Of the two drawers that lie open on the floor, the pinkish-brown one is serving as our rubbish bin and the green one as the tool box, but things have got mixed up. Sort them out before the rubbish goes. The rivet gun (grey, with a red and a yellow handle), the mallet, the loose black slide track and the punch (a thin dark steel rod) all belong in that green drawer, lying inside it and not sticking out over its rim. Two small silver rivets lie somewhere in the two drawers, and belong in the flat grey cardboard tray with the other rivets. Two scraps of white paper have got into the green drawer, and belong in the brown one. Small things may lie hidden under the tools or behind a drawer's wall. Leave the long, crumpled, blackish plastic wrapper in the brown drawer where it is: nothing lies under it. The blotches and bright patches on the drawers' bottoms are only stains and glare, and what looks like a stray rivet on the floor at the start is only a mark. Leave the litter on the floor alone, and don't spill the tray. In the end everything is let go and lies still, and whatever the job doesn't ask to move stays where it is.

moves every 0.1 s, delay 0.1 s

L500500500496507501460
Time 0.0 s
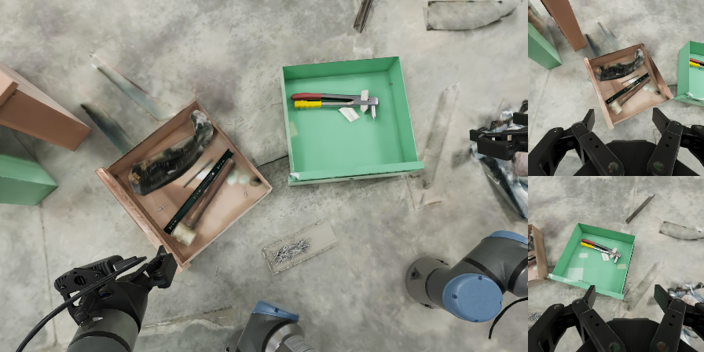C582 R610651297482586548593499536087 L442655234486588545594498534088

L500500500492514503460
L500500499488519504460
L501500499488519504460
L501500499488519504469
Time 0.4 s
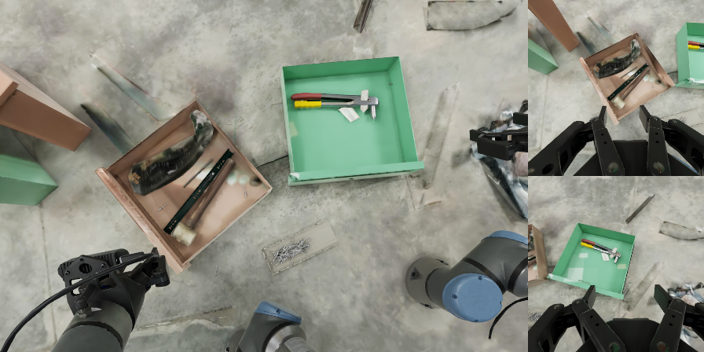C582 R610651297482586548593499536087 L443655234490592538598503518050

L501500500489519504475
L500500500493512502489
L500500500497505501500
hold
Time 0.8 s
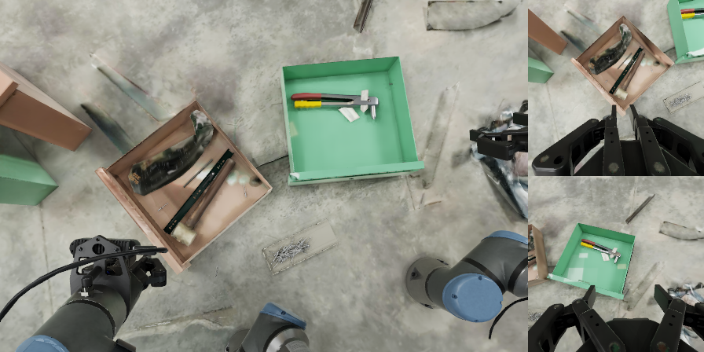C582 R610651297482586548593499536087 L443655234493596529600508497022

hold
L495505503498503500500
L481522511494510502500
L464547522488519505500
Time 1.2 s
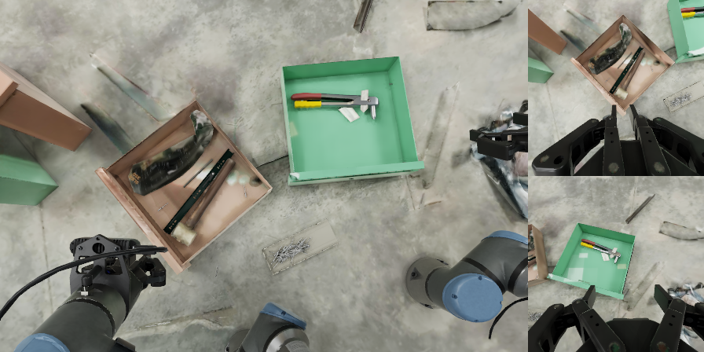C582 R610651297482586548593499536087 L442657234493596528600508495022

L453573533483528507500
L453593540479535508500
L459605543476539507500
L469608541476539507500
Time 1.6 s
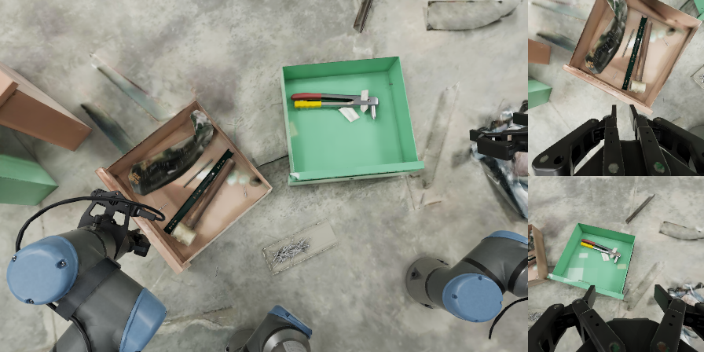C582 R610651297482586548593499536087 L426683246491599509590512459022

L480601535478535506500
L490583526483529504500
L496555515489519502500
L499525507495509501500
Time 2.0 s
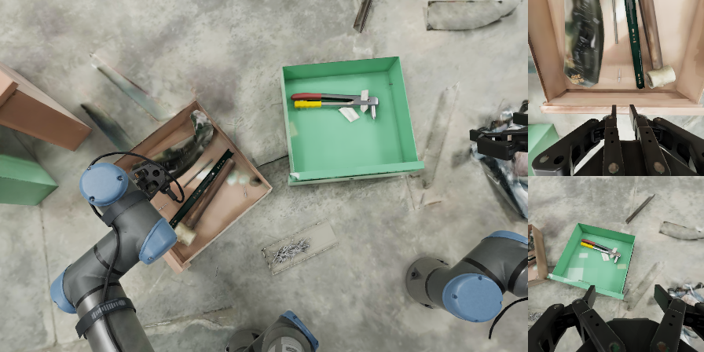C582 R610651297482586548593499536087 L419717258484598489565502424022

L500507501
hold
hold
hold
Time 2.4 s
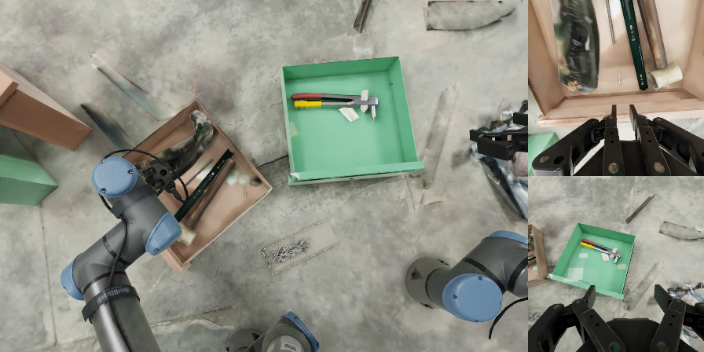C582 R610651297482586548593499536087 L419721259483598487561500421022

hold
L499517502
L497556503
L499590501
L502584498
L503544497
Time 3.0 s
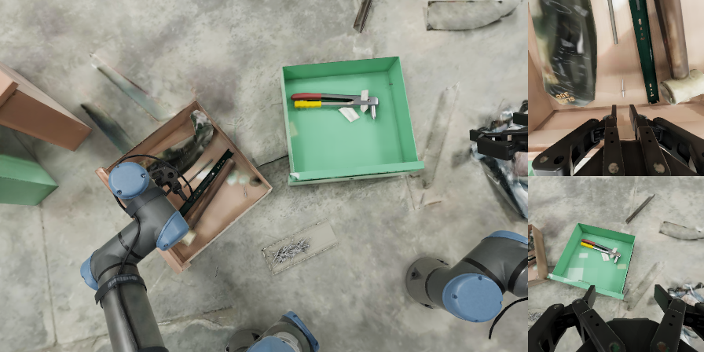C582 R610651297482586548593499536087 L418741259483598487561500421022

L501512499
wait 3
L501501500500499500500
L501502499500498500500
L500503499500497500500
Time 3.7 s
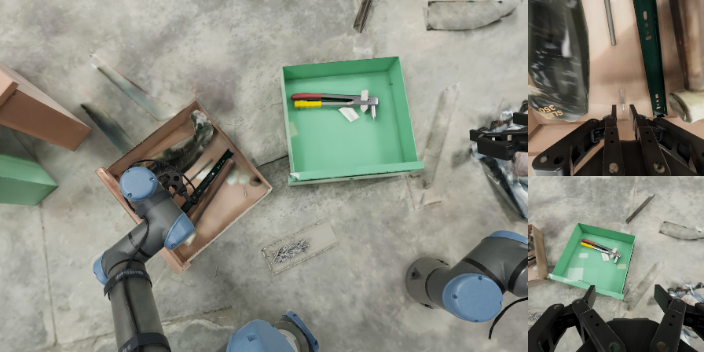C582 R610651297482586548593499536087 L419748259483598487561500421022

L500503499
L500503500500498500500
L500502500500497500500
L500503499500497500500
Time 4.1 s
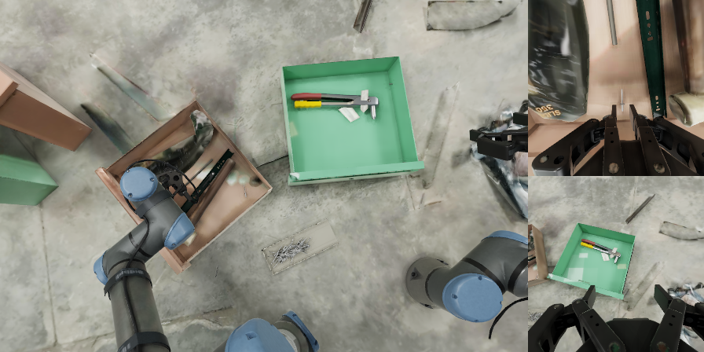C582 R610651297482586548593499536087 L419750259483598486564500423022

hold
L500502500
L500503500
L500503500
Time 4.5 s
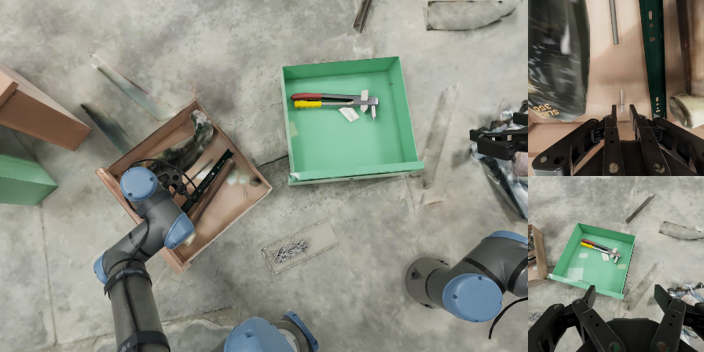C582 R610651297482586548593499536087 L419750258483598486565500424022

L500503500
L500503500
L500503500
L500502500
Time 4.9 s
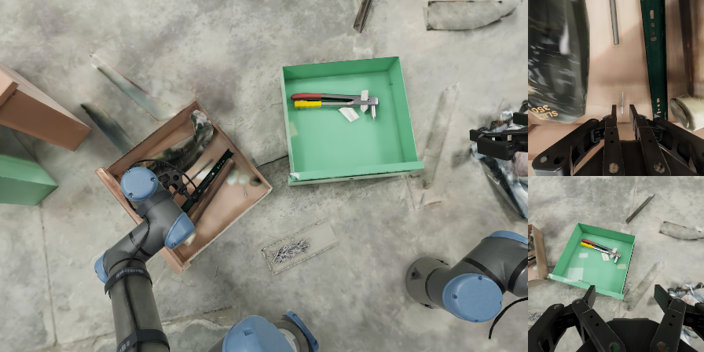C582 R610651297482586548593499536087 L419751258483598486565500424022

hold
L500502500
hold
hold
hold
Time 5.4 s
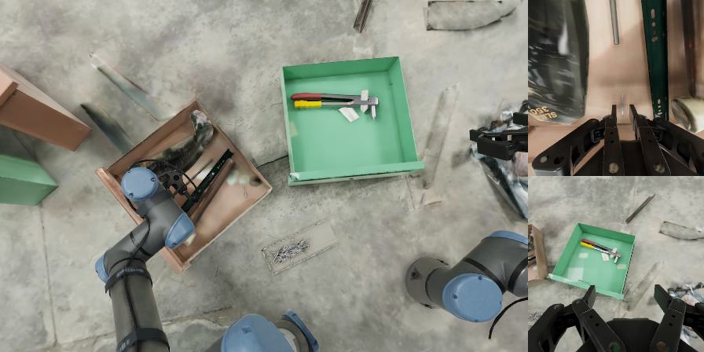C582 R610651297482586548593499536087 L419752258483598486565500424022

hold
L500501500
hold
hold
L500501500
hold
hold
L500501500
hold
hold
hold
L500501500
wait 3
L500501499
hold
hold
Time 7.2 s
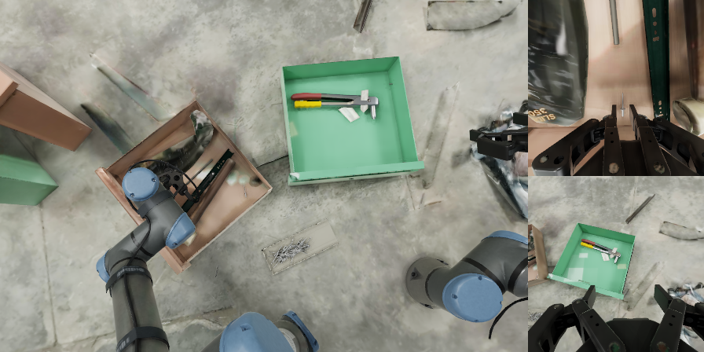C582 R610651297482586548593499536087 L419753258483598486565500424022

hold
L500501500
hold
hold
L500500500
hold
L500499500
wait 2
L500498500
L500498500500500500478
L500498500500500500478
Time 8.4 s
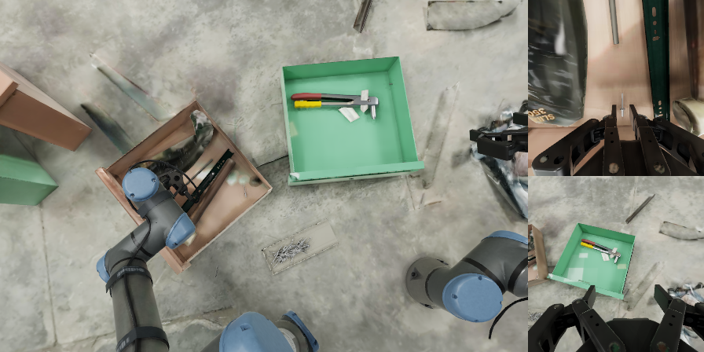C582 R610651297482586548593499536087 L419753258484598486565500424022

L500499501500500500479
L500499501500500500493
L500499501501500500493
L500499500500500500493
hold
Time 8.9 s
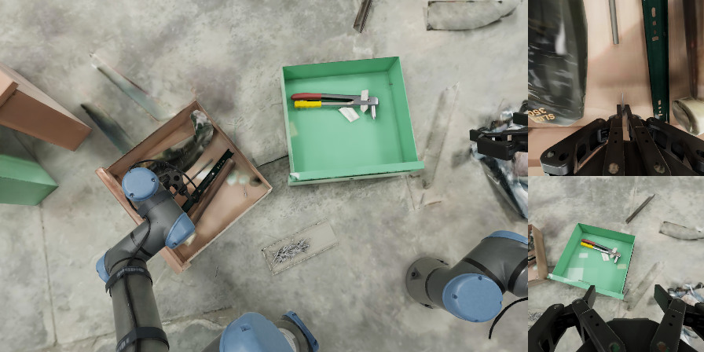C582 R610651297482586548593499536087 L419753258484598486565500424007

hold
hold
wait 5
L500493501
L500486500
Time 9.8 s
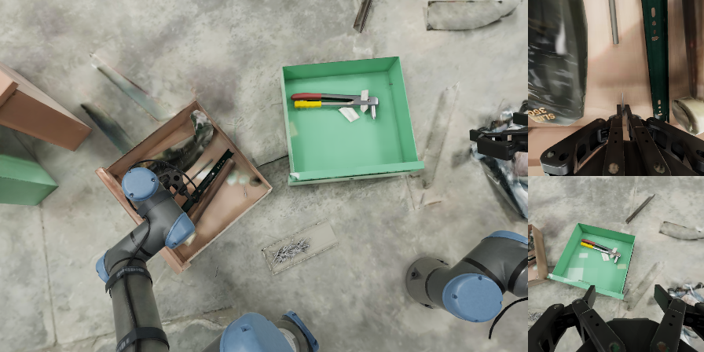C582 R610651297482586548593499536087 L419752258484598486565500424007

L506475499501508499493
L513469497502516498493
L530464494502522497493
L543463491502522497493
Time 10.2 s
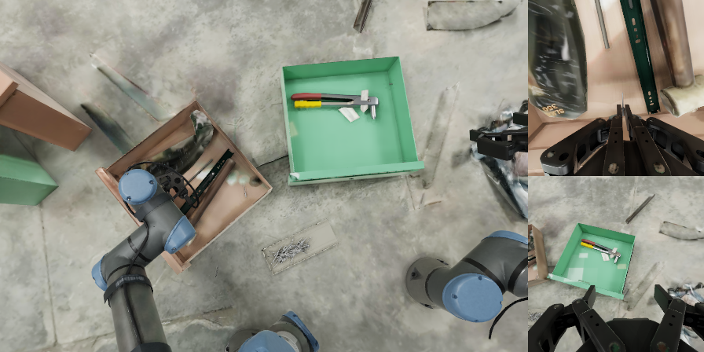C582 R610651297482586548593499536087 L422743258484598489556500417007

L552463489501514498493
L552463489501506499493
L551464489
L551463489
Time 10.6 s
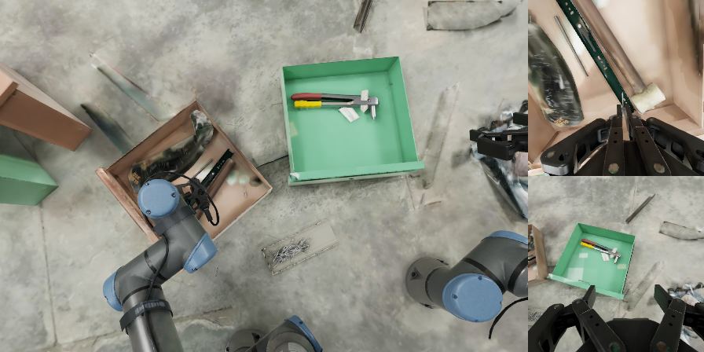C582 R610652297482586548593499536087 L439729254484599493542500409007

L551463489
L551463489
L551463489
L551463490
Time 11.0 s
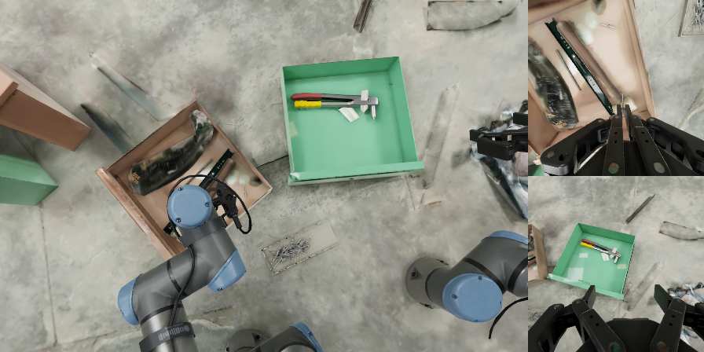C582 R610652297482586548593499536087 L458716250484599493542500409007

L532476494
L513489497
hold
hold
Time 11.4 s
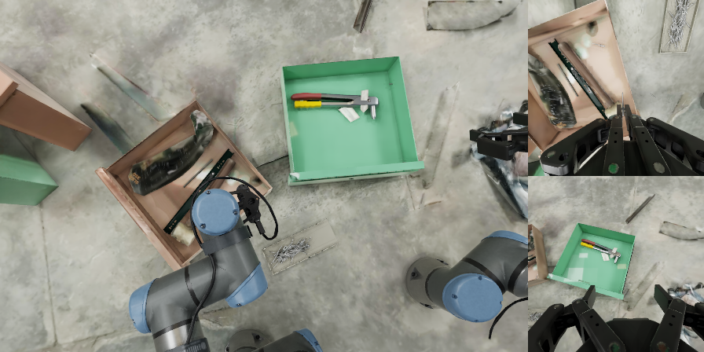C582 R610652297482586548593499536087 L469708248484599493542500409007

L506505502
L522515506
L546529512
L570542512
L589553507
L602559496500500499493
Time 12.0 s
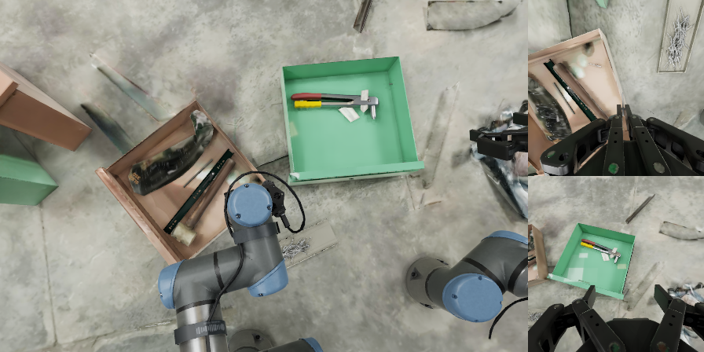C582 R610652297482586548593499536087 L486719252484599493542500409007

L607562483
L605560470
L595556460
L578548457
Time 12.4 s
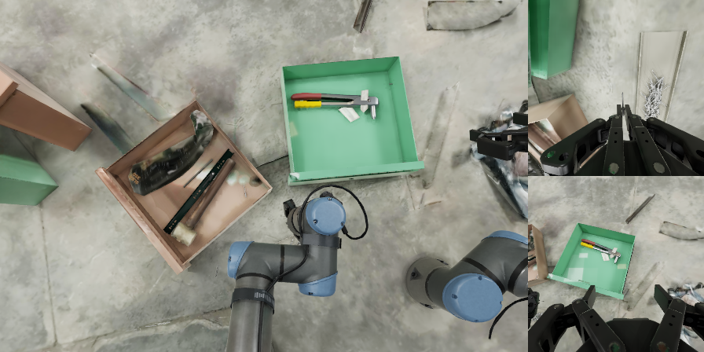C582 R610652297482586548593499536087 L524740246485599493542500409007

L558538461499500501493
L535524473
L516511487
L503503496
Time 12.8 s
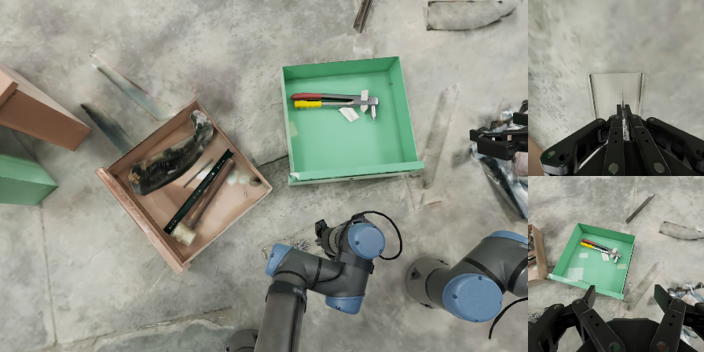C582 R610651297482586548593499536087 L544753233484598493542500409007

hold
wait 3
L500503500
L500505500
L500506500
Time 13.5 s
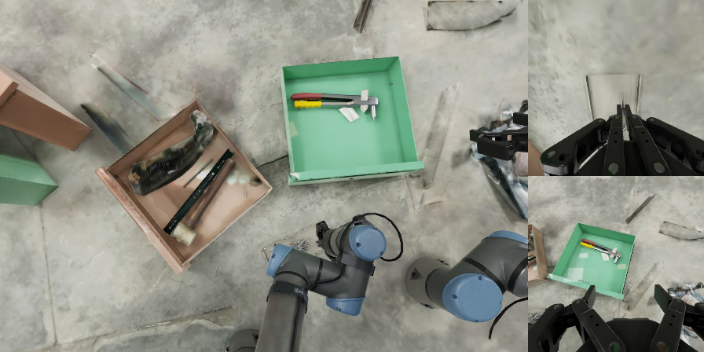C582 R610651297482586548593499536087 L544753233484598493542500409007

L500505500
L500504500500500500514
L500503500500500500511
L500501500500500500511
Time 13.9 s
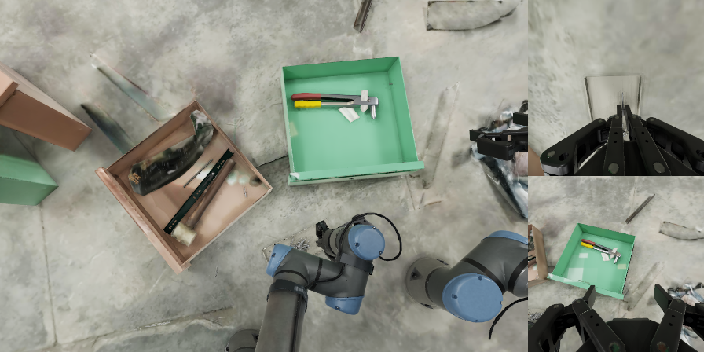C582 R610651297482586548593499536087 L544755233484598493542500409018

hold
L500495500
L500491500
L500481500
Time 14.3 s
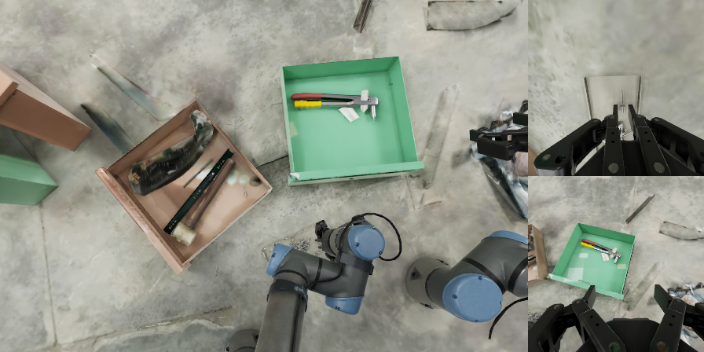C582 R610651297482586548593499536087 L544754233484598493542500409018

L500475500
L500480501
L500491501
hold
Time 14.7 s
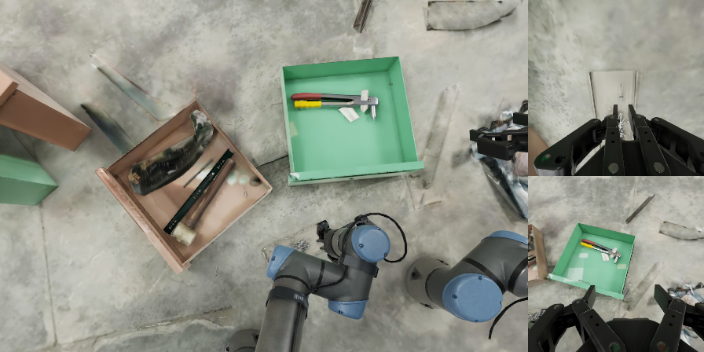C582 R610651297482586548593499536087 L544747233484598493542500409018

hold
L496497507500495499500
L484488524501484498500
L465476546503467496500
L444463563505452495500
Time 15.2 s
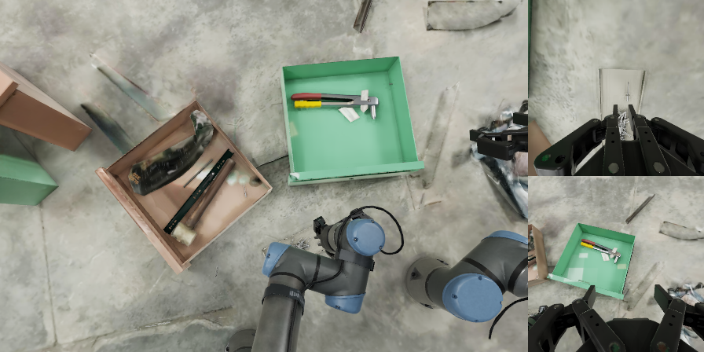C582 R610651297482586548593499536087 L540745238487599492553500415018

L424453570506442494500
L408447568505438494500
L400445558505438494500
L403449544504444495500
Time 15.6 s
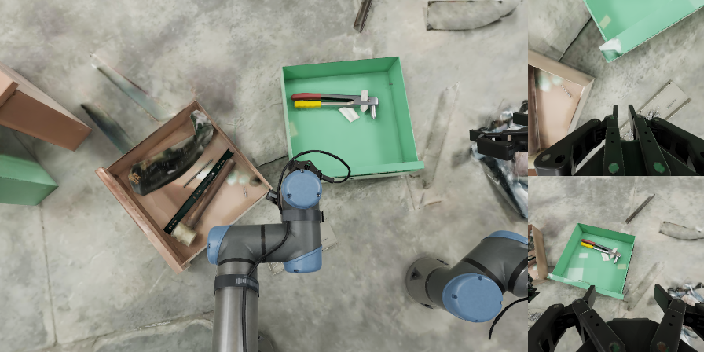C582 R610651297482586548593499536087 L513728262500600493595498470018

L418457528504455496500
L445472515502471497500
L475487506501487498500
L494497502500497500500
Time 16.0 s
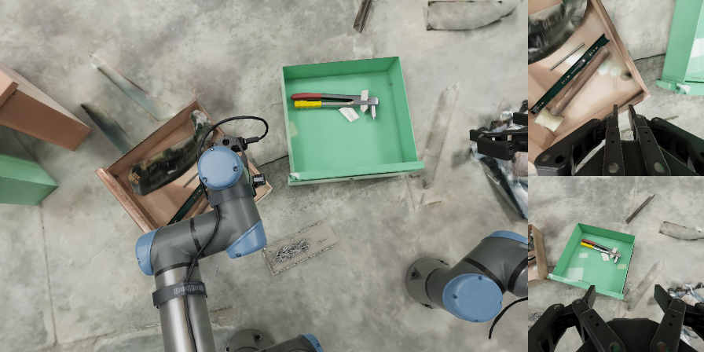C582 R610651297482586548593499536087 L486715272507600499598494521018

hold
hold
hold
L500509501
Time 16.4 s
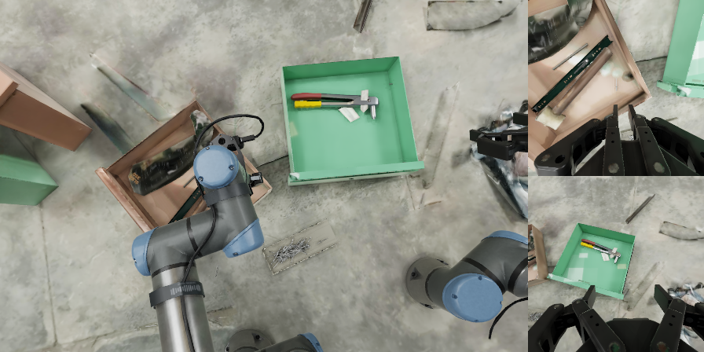C582 R610651297482586548593499536087 L485714272506600499597494522018

L499532505
L498561506
L499582504
L501586498
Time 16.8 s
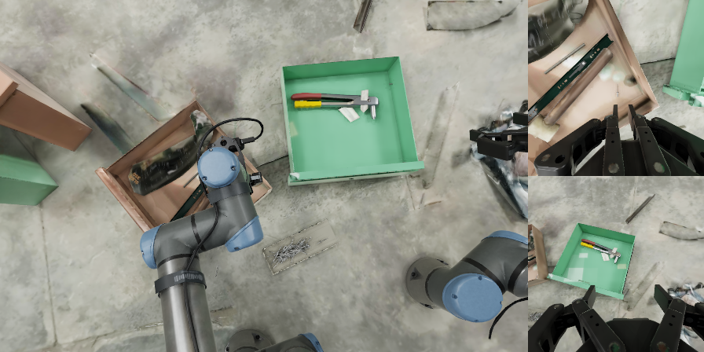C582 R610651297482586548593499536087 L485728274506600499597494522018

L502575494
L503550493
L502523496
L501506498
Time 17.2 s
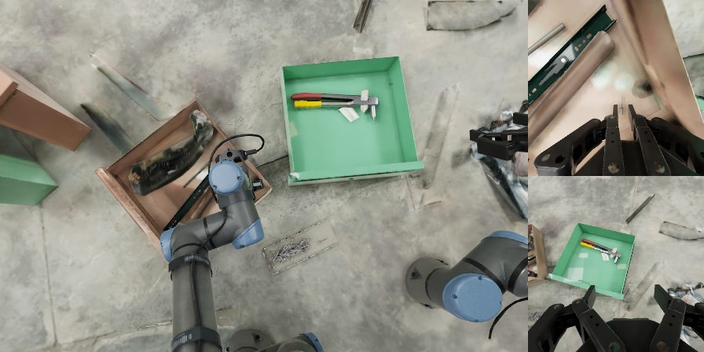C582 R610651297482586548593499536087 L485752272506600499597494522018

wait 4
L500501500
L500502499501500499500
L501503499
L501502499
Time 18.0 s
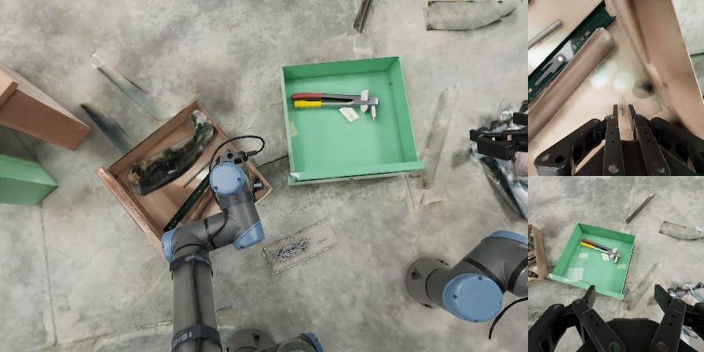C582 R610651297482586548593499536087 L485753272507600500597493522018

L500501500
L500502500
L500503500
L500503500
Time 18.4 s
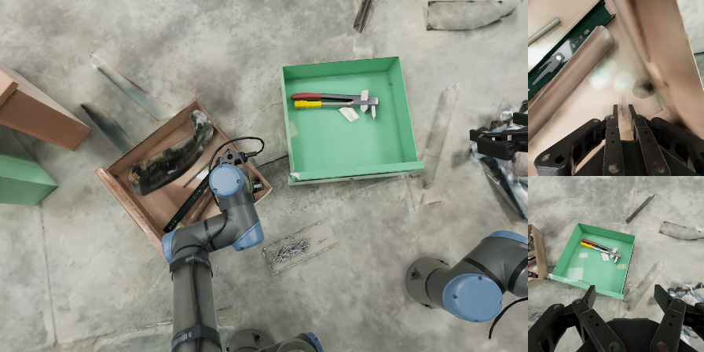C582 R610651297482586548593499536087 L485754272507600500597493522018

L500503500
L500502500
L500502500
hold
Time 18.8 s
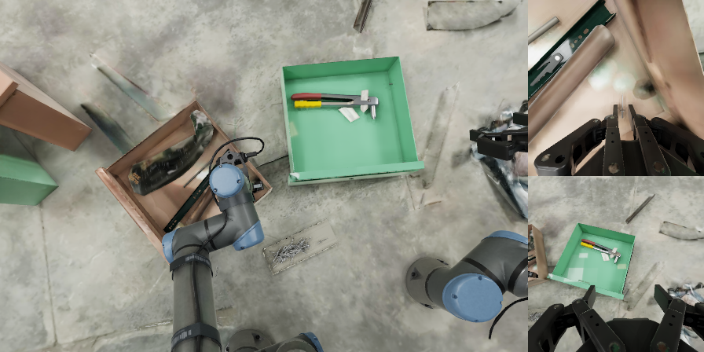C582 R610651297482586548593499536087 L485755272507600500597493522018

L500502500
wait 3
L500501499
hold
L500501500
hold
L500501500
hold
hold
L500501500
hold
hold
L500501500
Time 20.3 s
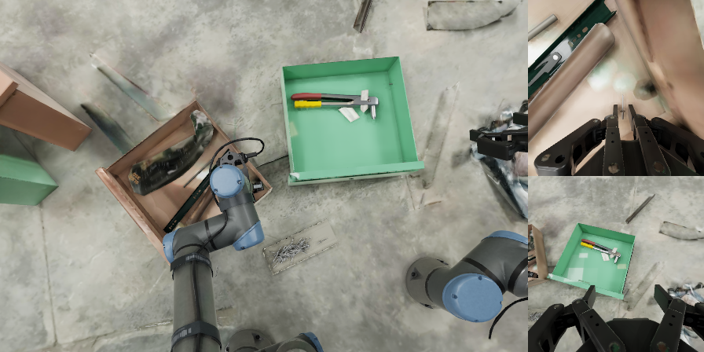C582 R610651297482586548593499536087 L485756272507600500597493522018

L500500500
hold
L500499500
L500498500
L500497500
L500497501
L500498501500500500482
L500499501500500500482
